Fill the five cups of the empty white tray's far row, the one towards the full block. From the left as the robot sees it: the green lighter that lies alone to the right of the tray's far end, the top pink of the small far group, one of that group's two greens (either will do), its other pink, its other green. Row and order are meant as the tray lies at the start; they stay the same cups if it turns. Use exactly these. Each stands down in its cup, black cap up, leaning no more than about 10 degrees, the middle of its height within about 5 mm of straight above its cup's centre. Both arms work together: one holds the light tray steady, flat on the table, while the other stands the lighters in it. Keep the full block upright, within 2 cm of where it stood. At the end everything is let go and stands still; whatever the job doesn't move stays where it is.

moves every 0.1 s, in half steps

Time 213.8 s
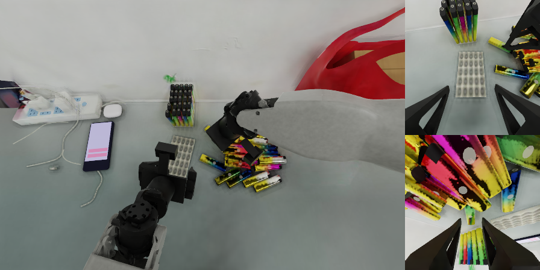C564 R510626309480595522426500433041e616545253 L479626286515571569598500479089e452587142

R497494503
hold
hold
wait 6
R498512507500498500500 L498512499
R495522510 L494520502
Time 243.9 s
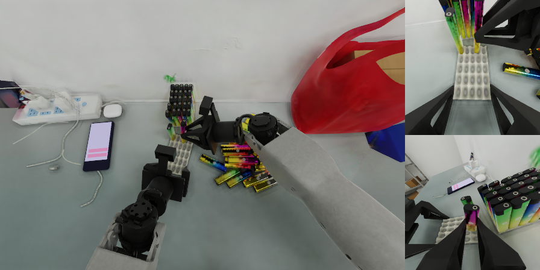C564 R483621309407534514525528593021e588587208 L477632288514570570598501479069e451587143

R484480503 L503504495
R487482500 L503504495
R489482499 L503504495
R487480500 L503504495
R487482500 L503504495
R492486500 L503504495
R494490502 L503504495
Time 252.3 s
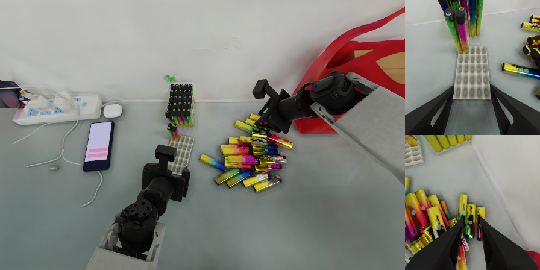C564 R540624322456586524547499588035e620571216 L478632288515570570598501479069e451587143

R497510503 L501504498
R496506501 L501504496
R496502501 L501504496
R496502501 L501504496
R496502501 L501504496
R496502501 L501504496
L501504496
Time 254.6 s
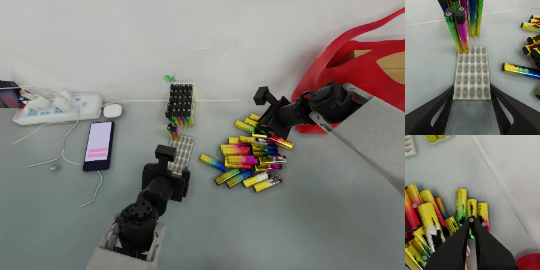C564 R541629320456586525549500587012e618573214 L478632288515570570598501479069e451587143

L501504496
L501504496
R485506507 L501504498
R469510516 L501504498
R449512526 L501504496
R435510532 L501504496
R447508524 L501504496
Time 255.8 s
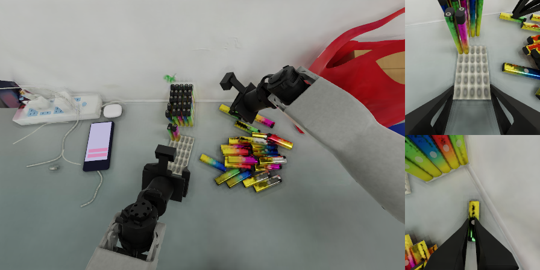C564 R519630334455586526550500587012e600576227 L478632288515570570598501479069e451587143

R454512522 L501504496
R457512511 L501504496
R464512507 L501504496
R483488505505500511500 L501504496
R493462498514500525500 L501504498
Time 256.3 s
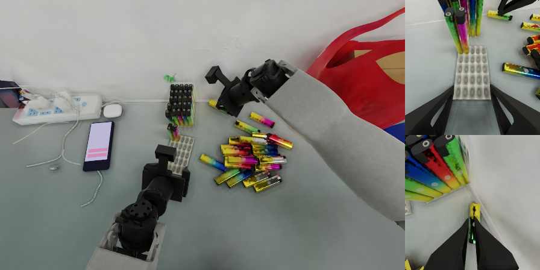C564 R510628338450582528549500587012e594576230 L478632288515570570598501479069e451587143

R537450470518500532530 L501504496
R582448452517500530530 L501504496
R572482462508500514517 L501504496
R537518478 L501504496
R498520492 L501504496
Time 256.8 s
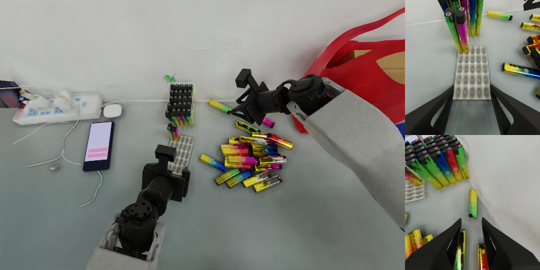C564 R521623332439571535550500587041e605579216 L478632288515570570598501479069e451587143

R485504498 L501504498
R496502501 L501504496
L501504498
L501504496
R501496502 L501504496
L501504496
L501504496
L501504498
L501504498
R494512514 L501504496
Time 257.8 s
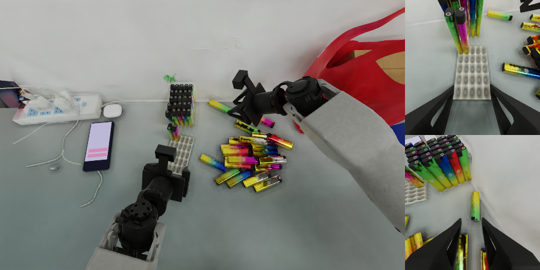C564 R520623332438571535549500587041e604579217 L478632288515570570598501479069e451587143

R490524524 L501504496
R487524527500502500500 L501504496
R488520514 L501504496
R493520504 L501504496
R498522501 L501504498
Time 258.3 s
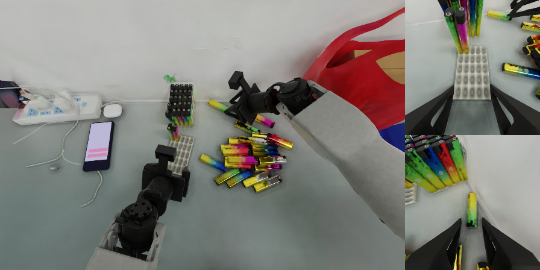C564 R518628335438570535550500587041e600580219 L478632288515570570598501479069e451587143

R502520501 L501504496
R498516501 L501504496
R498516501 L501504496
R498516499 L501504496
R498514501 L501504498
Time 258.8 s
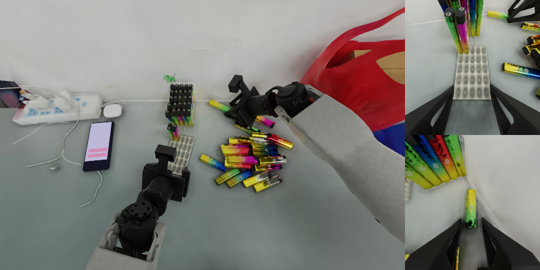C564 R519632336438570535550500587041e599580219 L478632288515570570598501479069e451587143

R498508501500500500495 L501504496
R498506501500502500495 L501504496
R499506498500502500493 L501504496
R499506498499500498493 L501504496
R499506498499500498493 L501504498
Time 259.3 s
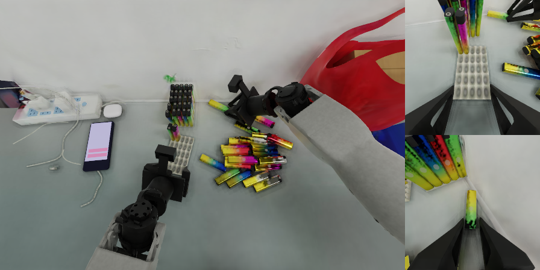C564 R518632336437570535549500587030e599580219 L478632288515570570598501479069e451587143

R502506501499502498493 L501504496
R502506501499502498493 L501504496
R502504501499502498493 L501504496
R502504501499502498493 L501504496
R502504501499500498493 L501504496
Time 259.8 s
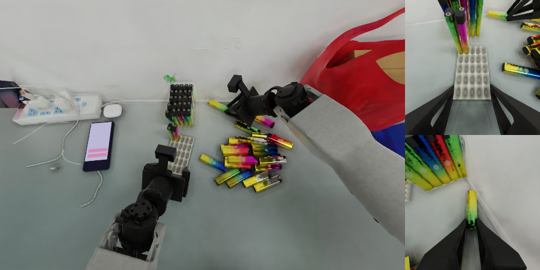C564 R518632336438570535550500587021e598580220 L478632288515570570598501479069e451587143

R504504501499500498495 L501504498
R504506499499500498495 L501504498
R502506499500500500507 L501504496
R502504499 L501504496
R502504499 L501504496
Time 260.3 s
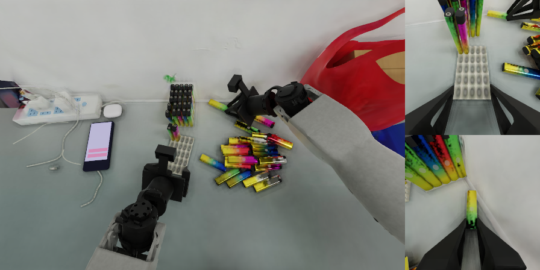C564 R518632336438570535549500587021e598580220 L478632288515570570598501479069e451587143

R502504499 L501504496
R501504498 L501504498
L501504496
R502504499 L501504496
L501504496
R504478486500502500490 L501504496
R508454472 L501504496
R499420448502482499490 L501504496
R496396445506464498490 L501504496
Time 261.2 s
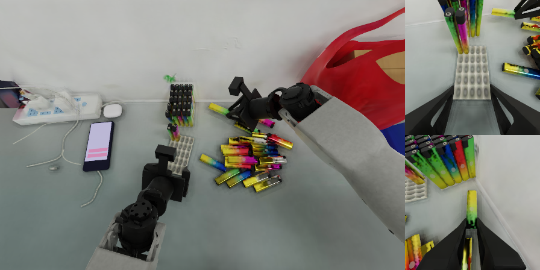C564 R517625327437571530544500590021e604579217 L478632288515570570598501479069e451587143

R486384448511458497490 L501504496
R476382455514460498490 L501504498
R450396446513458500490 L501504498
R430412440511458503490 L501504496
R449444463536444495490 L501504496
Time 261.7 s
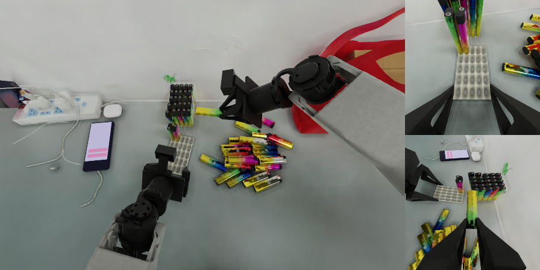C564 R507604314430570514508488599021e615571223 L478632288515570570598501479069e451587143

R481468491562432492490 L501504496
R509484508569430487490 L501504496
R517482514569432487490 L501504498
R507482510571430487490 L501504498
R501484504569428487490e519472521 L501504496
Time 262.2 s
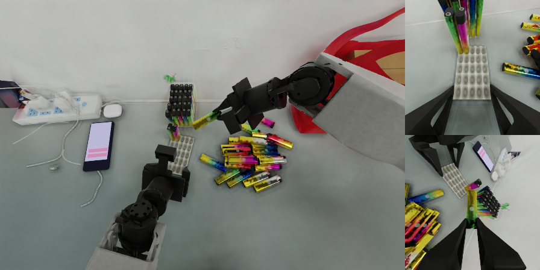C564 R507603313430571513449439560021e622562230 L478632288515570570598501479069e451587143

R501484502569428487490e515476516 L501504496
R500486500569428487490 L501504496
R501490498567430486490 L501504496
R502486501567430488490 L501504496
R502486501569428487490 L501504496
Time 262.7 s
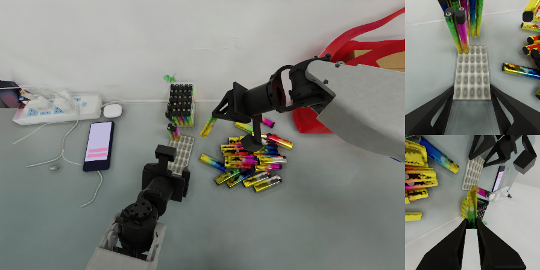C564 R506603313430570513429432481021e625557233 L478632288515570570598501479069e451587143

R504490501574424484490e528442537 L501504498
R504492499582416481490e534422550 L501504498
R506490500590408479490e534408559 L501504496
R482480495573418486490e514424561 L501504496
R454478480554428492490e493442561 L501504496
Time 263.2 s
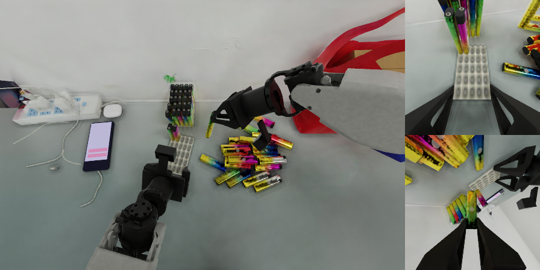C564 R504604311430570511449461424021e628547241 L478632288515570570598501479069e451587143

R433476472534442496490e472460561 L501504498
R445476485515470500490 L501504498
R449492499507484504490 L501504496
R459518502506484505490 L501504496
R465530500504484501490 L501504496
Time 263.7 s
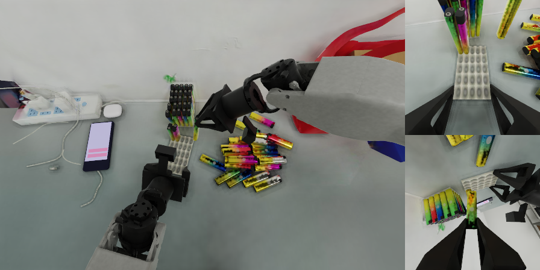C564 R494606308428569501470471409021e622543249 L478632288515570570598501479069e451587143

R461520495503486503490 L501504496
R464508498503488503490 L501504498
R476500505505494503490e482486522 L501504496
R483500507e489486518 L501504496
R488498508 L501504496
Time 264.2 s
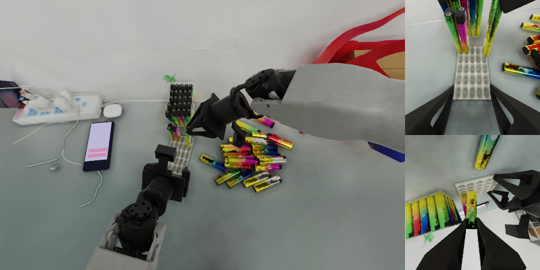C564 R489611306427569496478472407021e617543253 L478632288515570570598501479069e451587143

R488500510 L501504496
R487504504 L501504498
R486504502 L501504498
R488506502 L501504498
R491504498 L501504496
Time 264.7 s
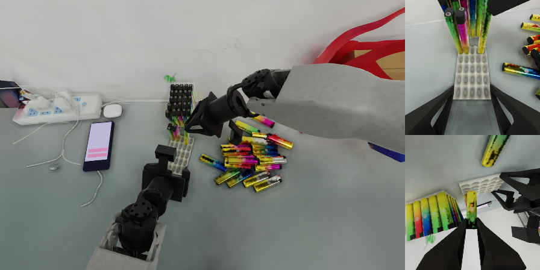C564 R487613309427568498477473406021e615544254 L478632288515570570598501479069e451587143

R493498498 L501504496
R493494498 L501504496
R494492500 L501504498
R496494499 L501504496
R496496499 L501504496
R498498499 L501504496
L501504498
L501504496
L501504498
R493498504501498498490 L501504496
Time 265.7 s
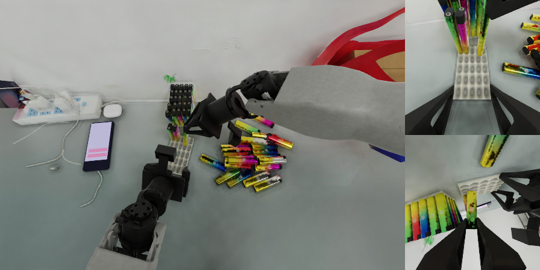C564 R487613308427568497478473406021e614544254 L478632288515570570598501479069e451587143

R484498509503498497490 L501504496
R482500510505498496490 L501504496
R488502510505500496490 L501504496
R497508505505500496490 L501504498
R503514503 L501504496
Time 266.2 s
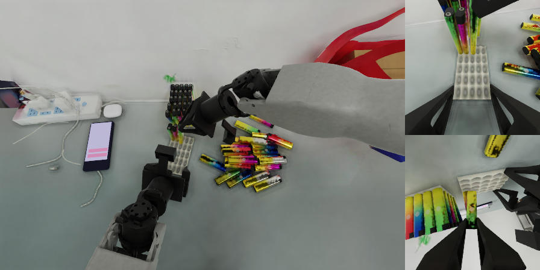C564 R483613309428570499478476405021e612545256 L478632288515570570598501479069e451587143

R503516503 L501504496
R500516506 L501504496
R501512510506500498490 L501504498
R500508513510500499490 L501504496
R500506506518500497490 L501504496
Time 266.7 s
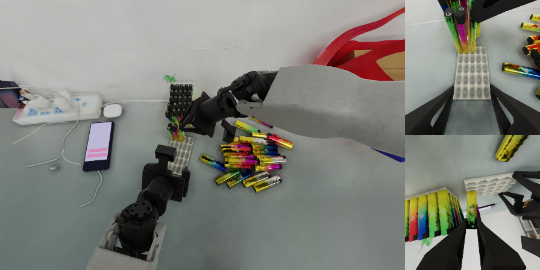C564 R483615311429570503478482404021e611545256 L478632288515570570598501479069e451587143

R501504502525500494490e508486506 L501504496
R498504494524500495490e510484505 L501504496
R500500494515500495490 L501504498
R502502491511500497490 L501504498
R501504489511500497490 L501502498
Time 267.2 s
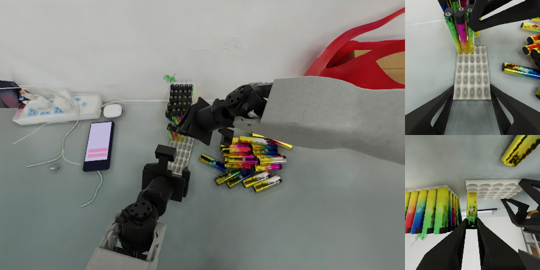C564 R482616309432572514478498403021e612543256 L478632288515570570598501479069e451587143

R502504493508500498490 L501504496
R503504497 L501504496
R504502501 L501504498
R504502501 L501502498
R504502501 L501502498
L501504496
L501504496
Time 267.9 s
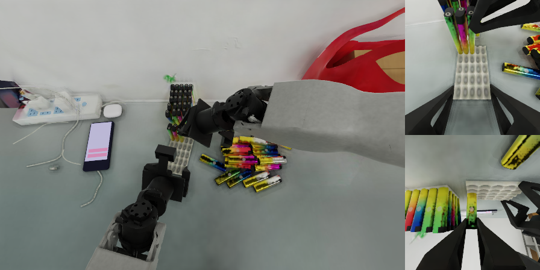C564 R482617309432572516478501403021e613543256 L478632288515570570598501479069e451587143

L501502498
L501504498
R500498500500500500527 L501504496
R500498500500500500527 L501502498
R512494498500500500519 L499504498
R522490496 L501504496
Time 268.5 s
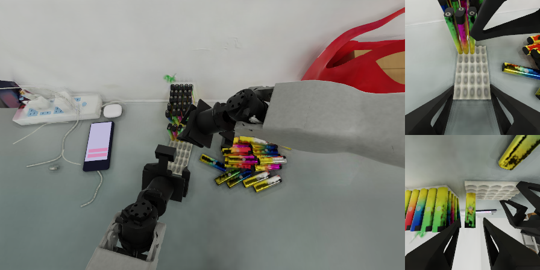C564 R483616308432572516478500402046e614543255 L478632288515570570598501479069e451587143

R546482499494512494500 L501504496
R563480502488524487500 L501504498
R573482507488526487505 L501504498
R575490513490524488505 L501504496
R575498513490520488500 L501502498
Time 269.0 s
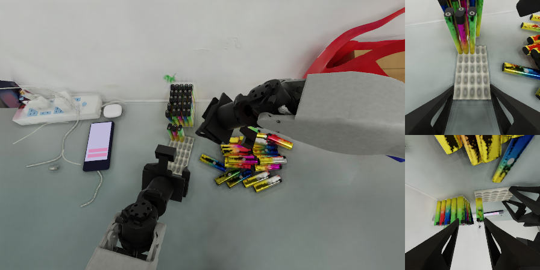C564 R499612310443579522460496408050e623541251 L478632288515570570598501479069e451587143

R574504511488520489500 L501504498
R574502515491522490500 L499504496
R570502518493522490500 L499502496
R572506518491520490500 L501502498
R570508518491522490500 L501504498
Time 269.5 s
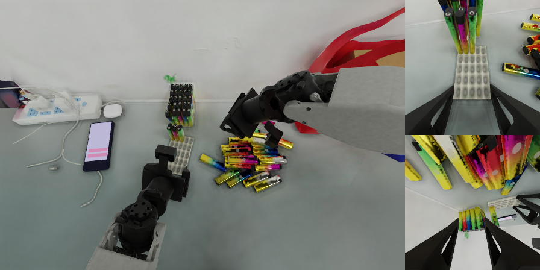C564 R516613315454585525443494418050e630539246 L478632288515570570598501479069e451587143

R568508519493522492500e525478492 L501504498
R570512518493522492500e524474495 L501504496
R575510526495522489500 L501504496
R570500537497522490500 L501504498
R570508531495522491500 L501502498
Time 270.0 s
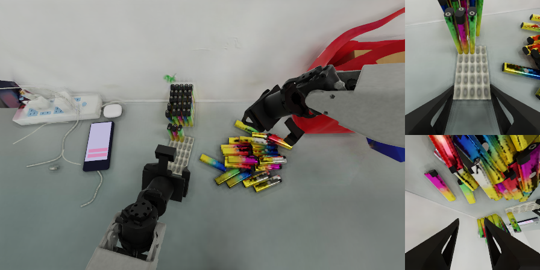C564 R532615320466589529428495430050e635535243 L478632288515570570598501479069e451587143

R568518523495522491500 L501504496
R562522519496522493500e512484498 L501504496
R541518511496514495500e508480506 L501502498
R531512512498514494500 L501504498
R524502524501516496500 L501504496
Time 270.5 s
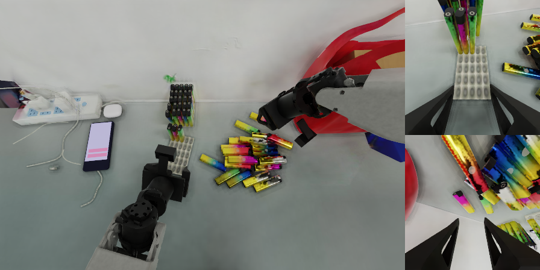C564 R544619324477592531418499443050e637534242 L478632288515570570598501479069e451587143

R522512516499516496500 L501504496
R519518507499514496500 L501504496
R510520497497510497500 L501502498
R499516498e495496510 L501504498
R496514501e493494512 L501504498
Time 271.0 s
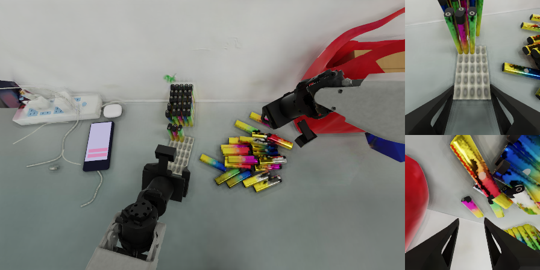C564 R549624324483593532413501450050e637535242 L478632288515570570598501479069e451587143

R496510507 L501502498
R495508510 L501504496
R495508506 L501504496
R494504502 L499502498
R496500501 L501504498
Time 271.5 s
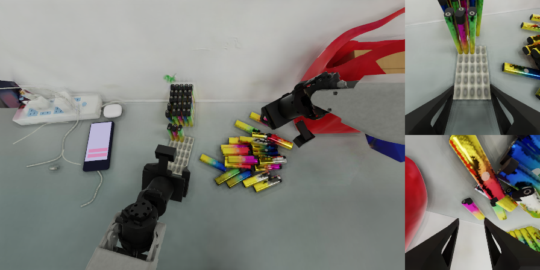C564 R549625326483593533413501451050e636535243 L478632288515570570598501479069e451587143

R496498501 L501504496
R494498502 L501502498
L501504498
L501504496
L501504496
L501504498
L501502498
R500514500 L499502498
R500524500500504500500 L501504496
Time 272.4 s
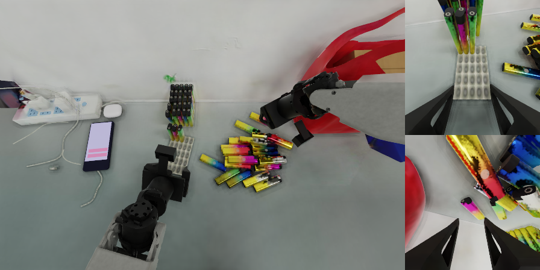C564 R548626326482593533413501451050e635535243 L478632288515570570598501479069e451587143

R500526500 L501504498
R498524492 L501504498
R499518496 L501504496
R502514499 L501504496
R501516502 L501504498
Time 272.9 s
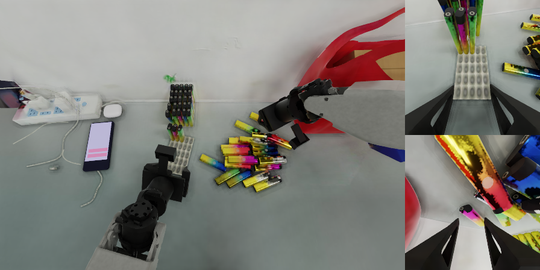C564 R548630326483593533412501452050e634537243 L478632288515570570598501479069e451587143

R499514498 L501502498
R499514496 L501504496
R499514496 L501504496
R500510500500502500495 L501504498
R499504498500500500495 L501504496
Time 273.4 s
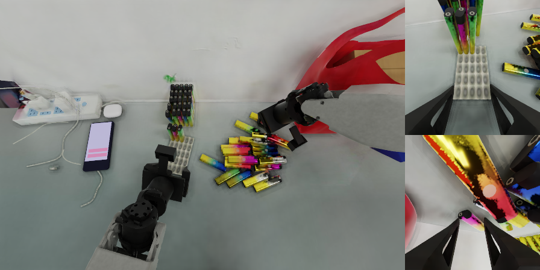C564 R548633326483593533412500452047e633538243 L478632288515570570598501479069e451587143

R499502498500500500493 L501504498
R499502498500500500493 L501504498
R502502499500500500493 L501504496
R502502499500500500493 L501504496
R502502499500500500493 L501502498
